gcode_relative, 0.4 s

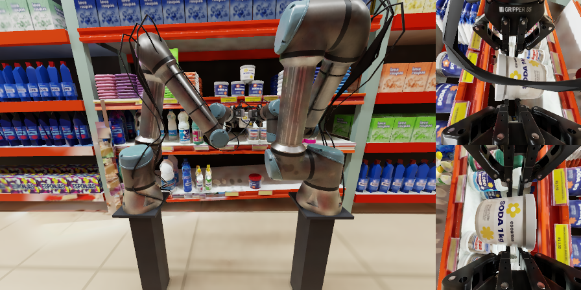R 449 -185 195, 97 13 -21, 21 2 98, 16. L 443 -69 196, 90 -39 -18, -21 -2 -98, 15. Camera -559 14 277, 97 4 -25, 4 -100 -2

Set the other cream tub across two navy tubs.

T1 G91 G1 X0.5 Y13.6 Z72.9 A0.0 B0.1 C0.9 S15.1
T2 G91 G1 X-1.1 Y13.3 Z73.2 A0.2 B0.0 C0.6 S15.5
